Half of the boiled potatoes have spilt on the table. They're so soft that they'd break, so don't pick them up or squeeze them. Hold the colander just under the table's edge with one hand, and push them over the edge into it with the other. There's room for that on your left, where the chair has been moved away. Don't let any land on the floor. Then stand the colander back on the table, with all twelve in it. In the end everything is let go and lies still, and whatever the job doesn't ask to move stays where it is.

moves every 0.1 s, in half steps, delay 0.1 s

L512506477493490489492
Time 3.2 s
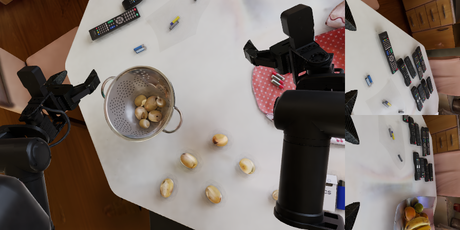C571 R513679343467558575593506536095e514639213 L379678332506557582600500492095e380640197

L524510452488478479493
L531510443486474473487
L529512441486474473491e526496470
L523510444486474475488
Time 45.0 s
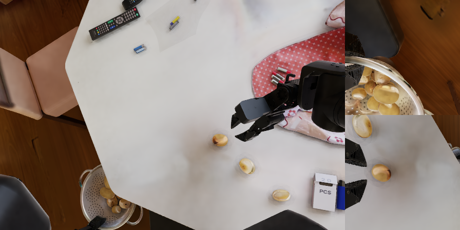C571 R489717280442578476464501593025e557604248 L364752207520589541521456587012e359613156

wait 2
R492522497
R485542491
R478554482
R480556480
R460534473498498502500
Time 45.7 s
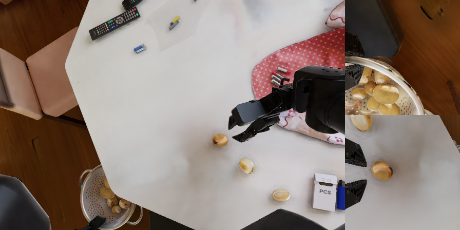C571 R486726280442578477464500593025e554609249 L364752207520589541521456587012e359613156

R439512467
R443502469
R443500469496500504500
R439504467
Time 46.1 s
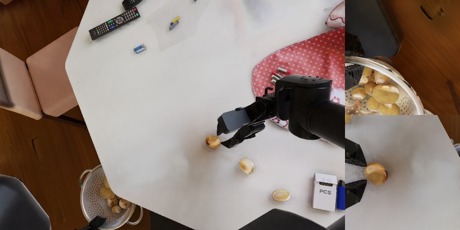C571 R475727276441577477464500593025e550612249 L364752207520589541521456587012e359613156

R445502468
R441500467
R439502467
R441500467
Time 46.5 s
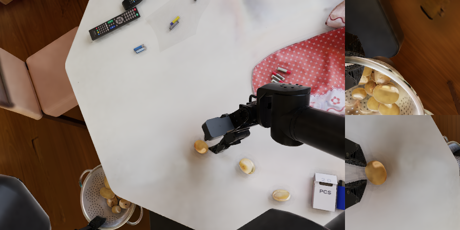C571 R462727270440577476464501593025e548615249 L364752207520589541521456587012e359613156

R443500467
R439502467
R443500467
R443500469
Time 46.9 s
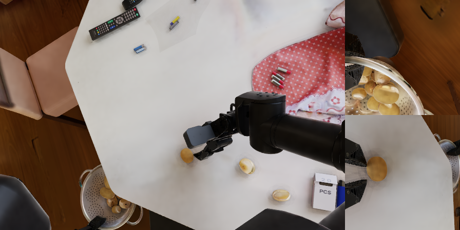C571 R452727266440576476464500593025e545617249 L364752207520589541521456587012e359613156

R439502467
R441498467
R443500467
R439502467
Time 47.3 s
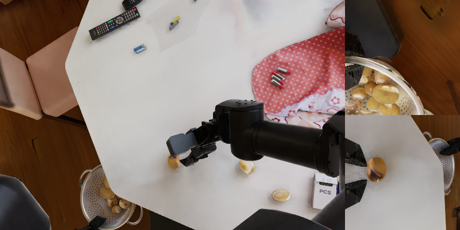C571 R441728262440577477464501593025e540621249 L364752207520589541521456587012e359613156

R443500467
R441500467
R439502467
R443498467
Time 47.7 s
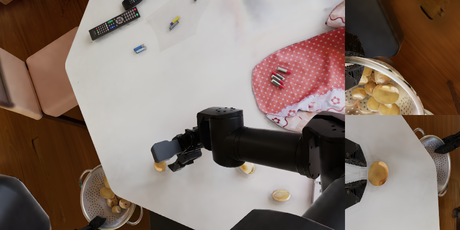C571 R429728258440577476464501593025e533625249 L364752207520589541521456587012e359613156

R443498467
R439502467
R443500469
R445502468
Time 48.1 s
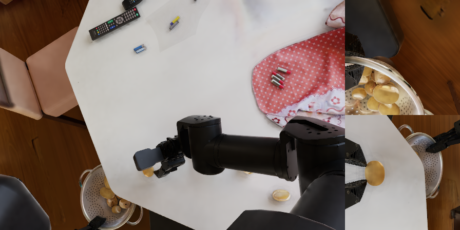C571 R417727253440576476464501593025e526628249 L364752207520589541521456587012e359613156

R441504469
R445500468
R445500468
R441504469
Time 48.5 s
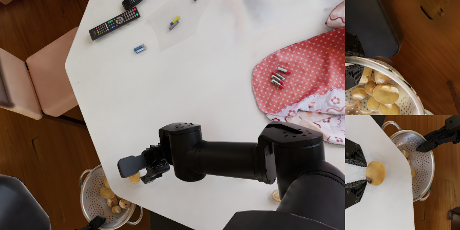C571 R405727248440576476464501593025e516632248 L364752207520589541521456587012e359613156

R445500468
R443500469
R441504469
R445500468
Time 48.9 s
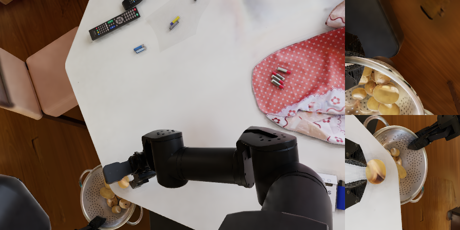C571 R393727243440576476464501593025e506634247 L364752207520589541521456587012e359613156

R445500468498500504500
R441504469499500506500
R447502468
R449500470501506516500
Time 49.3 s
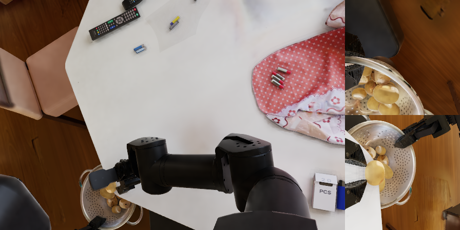C571 R383727239438574476464500593025e500635244 L364752207520589541521456587012e359613156

R445500470502512530500
R508482479497508516510
R562456499498502500510
R576454518500502500508
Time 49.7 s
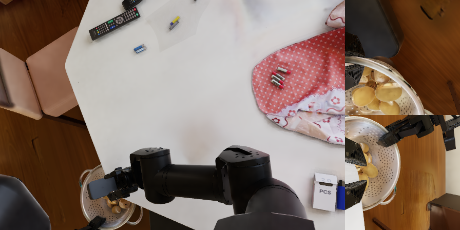C571 R382721237428566480469495595032e504636241 L364752206520589541521456587012e359613156

R576470518
R571482512500502496500
R569490512500504496490
R571496512500504496490
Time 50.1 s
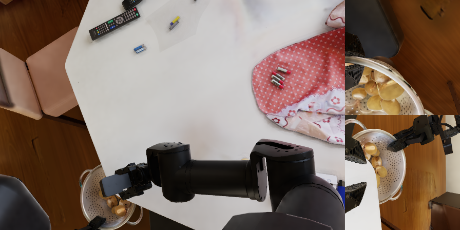C571 R395716239427566481470495595033e519633242 L364752206520589541521456587012e359613156

R575504510500504496492
R573504508500504496500
R577504506498504496500
R573504506498504496500
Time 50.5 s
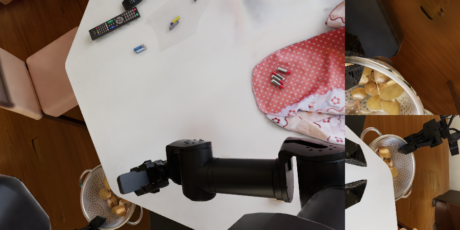C571 R409716242428568482472496596025e531629242 L364752207520589541521456587012e359613156

R573506506500504496500
R575502506500504496500
R573504506498504496500
R573502508498504496500
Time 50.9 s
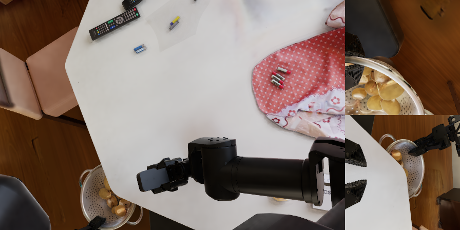C571 R423716244429569484475496597025e541624240 L364752207520589541521456587012e359613156

R577502506500504496500
R573504506500504496500
R573504506498504494500
R575502506498504496500
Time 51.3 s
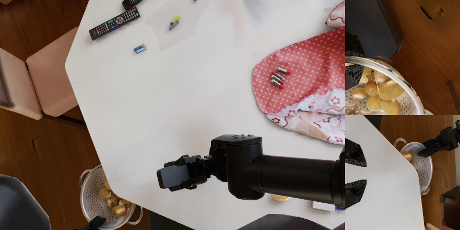C571 R437716246431571485477497597025e550618239 L364752207520589541521456587012e359613156

R573502506500504496500
R577506506500504494500
R575502506
R573502506498504496500
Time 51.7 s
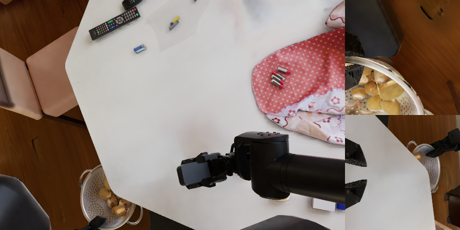C571 R451716248431571487479498598025e557611237 L364752207520589541521456587012e359613156

R577506506498506494500
R577504506500504494500
R577506506500504494500
R575504508500504496500
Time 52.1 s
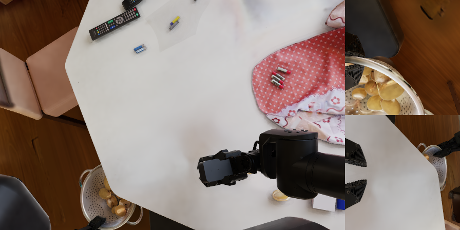C571 R465716250433573488481498598025e563604235 L364752207520589541521456587012e359613156

R579506507498504496500
R577506506498504494500
R577506506500504494500
R577502506500504496500
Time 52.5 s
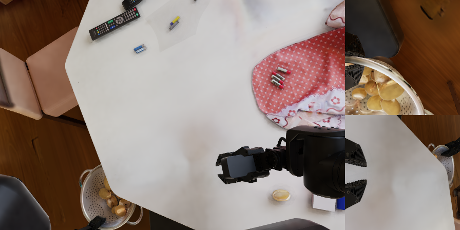C571 R479716252434574490483499599025e566598234 L364752207520589541521456587012e359613156

R577504506498506494500
R577504506498504494500
R575504506500504496500
R571506506500504494500
